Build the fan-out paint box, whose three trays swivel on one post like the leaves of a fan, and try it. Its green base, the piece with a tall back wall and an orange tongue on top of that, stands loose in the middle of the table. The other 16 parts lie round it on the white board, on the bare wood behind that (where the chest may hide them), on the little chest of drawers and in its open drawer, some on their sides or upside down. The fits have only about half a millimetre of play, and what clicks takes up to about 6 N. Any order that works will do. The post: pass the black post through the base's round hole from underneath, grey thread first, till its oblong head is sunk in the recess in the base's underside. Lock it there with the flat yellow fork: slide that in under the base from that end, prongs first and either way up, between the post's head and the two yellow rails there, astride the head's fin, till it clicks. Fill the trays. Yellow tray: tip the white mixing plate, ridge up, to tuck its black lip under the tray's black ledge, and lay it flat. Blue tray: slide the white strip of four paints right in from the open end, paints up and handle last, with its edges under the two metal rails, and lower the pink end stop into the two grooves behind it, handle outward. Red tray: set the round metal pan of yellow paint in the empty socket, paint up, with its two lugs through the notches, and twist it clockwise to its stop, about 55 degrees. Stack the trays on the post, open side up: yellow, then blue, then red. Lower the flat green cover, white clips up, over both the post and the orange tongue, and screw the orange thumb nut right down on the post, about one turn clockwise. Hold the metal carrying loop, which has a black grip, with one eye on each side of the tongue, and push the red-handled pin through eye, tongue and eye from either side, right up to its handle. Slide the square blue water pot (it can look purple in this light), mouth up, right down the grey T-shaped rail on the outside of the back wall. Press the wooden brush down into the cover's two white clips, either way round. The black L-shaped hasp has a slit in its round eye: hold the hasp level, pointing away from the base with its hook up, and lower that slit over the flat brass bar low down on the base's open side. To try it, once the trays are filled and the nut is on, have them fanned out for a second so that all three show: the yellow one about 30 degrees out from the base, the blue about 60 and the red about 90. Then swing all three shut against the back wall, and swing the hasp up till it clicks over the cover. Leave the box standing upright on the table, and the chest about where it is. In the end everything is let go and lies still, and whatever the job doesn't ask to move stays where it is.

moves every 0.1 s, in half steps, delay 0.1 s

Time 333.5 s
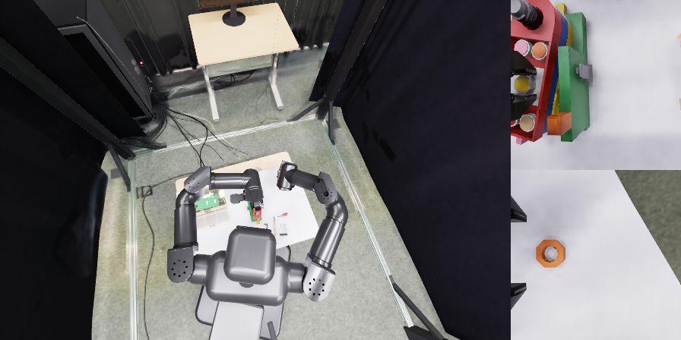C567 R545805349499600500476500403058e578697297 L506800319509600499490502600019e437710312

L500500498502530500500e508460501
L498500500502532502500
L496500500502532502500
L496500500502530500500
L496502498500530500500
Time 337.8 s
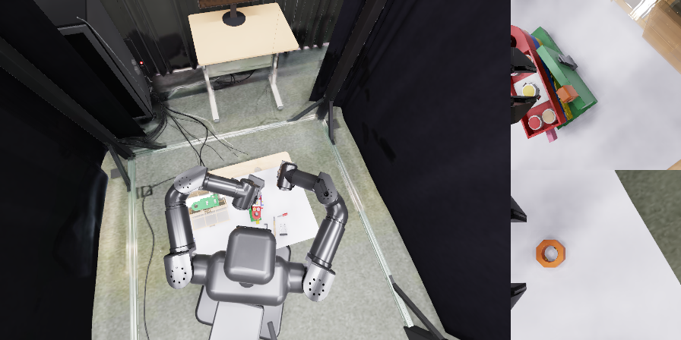C567 R545805349499600500476500403058e578697297 L499790319505600495545502590024e430694311

L476484502502492500500
L482488502
L482492500500494500500
L476494500500492500500
L472492501502490500500
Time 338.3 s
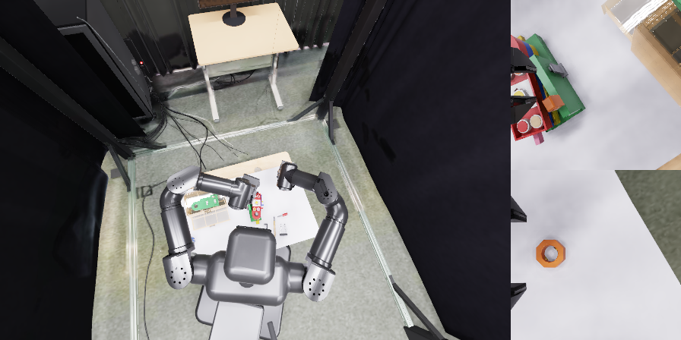C567 R545805349499600500476500403058e578697297 L493788319505600495538502592024e424693310

L474492499502490500500
L474492499500492500500
L474492499500492502500
L472492499500490502500
L478492500500492500500
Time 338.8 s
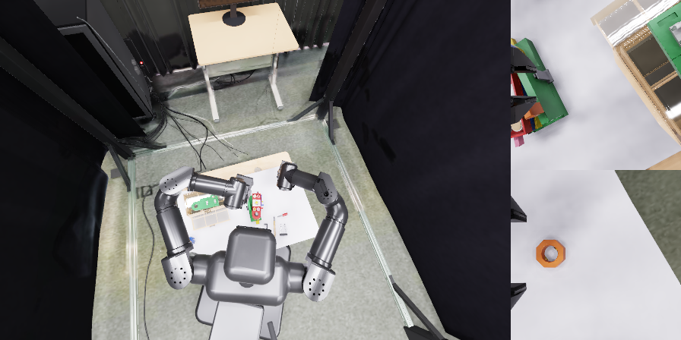C567 R545805349499600500476500403058e578697297 L486787319504600496530503595024e418693308

L476494502502492500500
L474494501502492500500
L472494499500492500500
L474492501500492500500
L474492501502490500500
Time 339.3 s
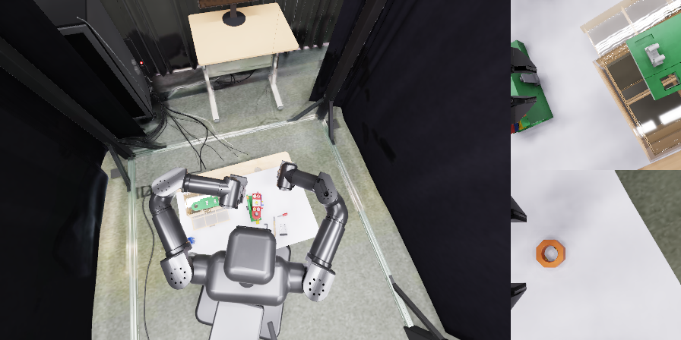C567 R545805349499600500476500403058e578697297 L479786319504600496523503597024e413692306

L472492501502490500500
L472494499500492500500e481480488
L476494500500492500500e487478489
L474494501502492502500
L472496501502492502500
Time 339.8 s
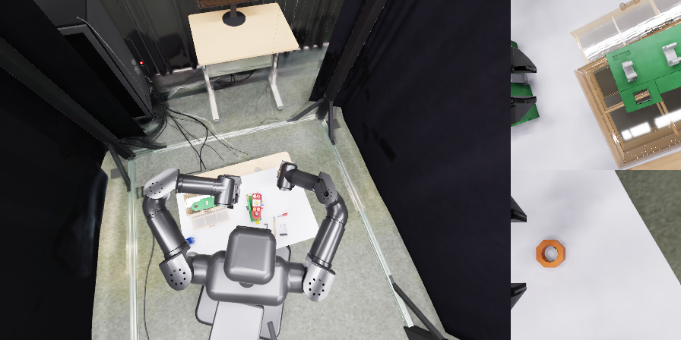C567 R545805349499600500476500403058e578697297 L472785319503600497515503599024e408690304

L472494499502490502500
L470494499500490500500
L472494501500492500500e479484484
L472494501502490500500e483480484
L472494501502490500500
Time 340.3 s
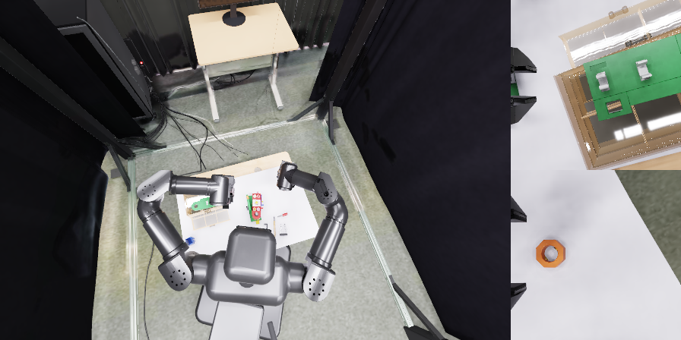C567 R545805349499600500476500403058e578697297 L465784318502600498506502600024e402689301

L474496499500492500500
L474496499500492502500
L472494499502492502500
L472494501502492500500
L470494499500490500500e482482482
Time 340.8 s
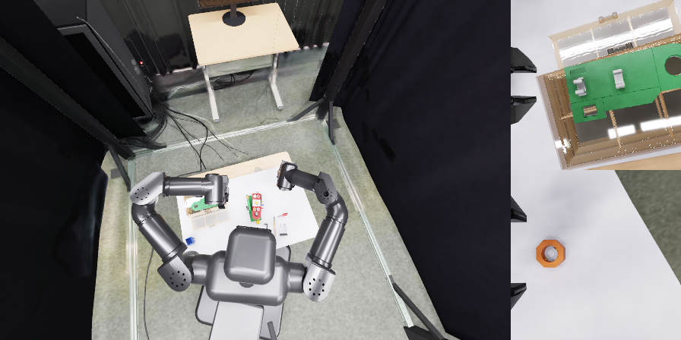C567 R545805349499600500476500403058e578697297 L458782318502600498499502600024e398687297

L470496499500490502500e486480483
L470494501502490502500
L472494499502490500500
L474496499502492500500
L478496500500494500500
